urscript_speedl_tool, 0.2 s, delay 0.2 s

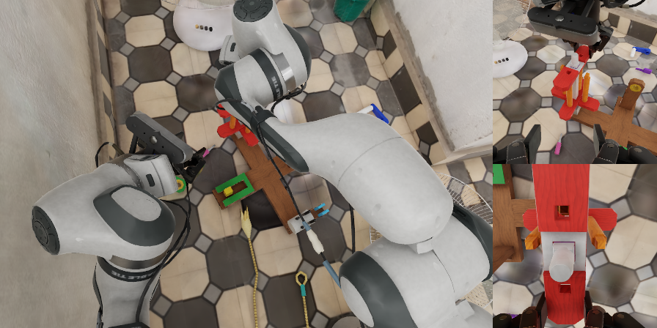R 112 755 448, 19 98 11, -50 0 87, 41. L -72 654 246, 44 66 61, 81 0 -59, 60. Camera 1003, 8 95 30, 100 -8 0

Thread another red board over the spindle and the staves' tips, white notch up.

speedl(in_tool([0.001, 0.002, -0.001, 0.00, 0.00, 0.00]), a=5) # right
rq_move(252) # right
speedl(in_tool([0.000, 0.000, 0.000, 0.00, 0.00, 0.00]), a=5) # left
rq_move(83) # left
